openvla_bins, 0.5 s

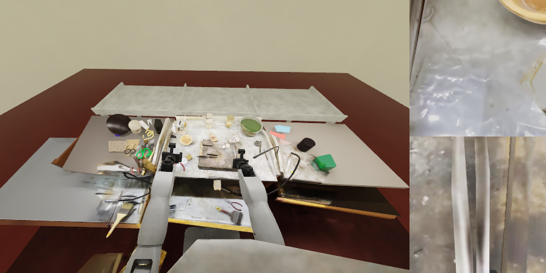R 243 176 857, 3 -12 99, 100 5 -3, 15. L -230 127 846, -9 -20 98, 99 10 12, 89. Base. Camera 1114, 0 -63 -77

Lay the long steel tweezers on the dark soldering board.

114 132 139 127 131 132 0 128 128 128 128 128 128 252 128 128 128
